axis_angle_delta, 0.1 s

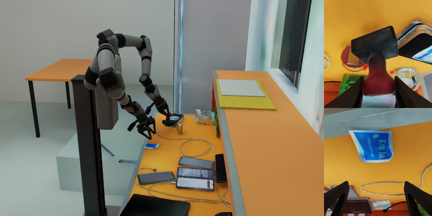R 263 -126 70, 50 -10 -86, 20 98 0, 73. L 331 108 105, 53 11 -84, -21 98 0, 39. Camera 482 -1755 828, -9 93 -34, 100 10 0

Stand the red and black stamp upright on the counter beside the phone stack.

right position: 0.0 0.0 0.0; rotation: 0.76 -0.46 0.45 0.1; gripper: 7.4
left position: -0.2 -0.4 -1.4; rotation: 0.08 -0.98 -0.17 0.3; gripper: 3.2
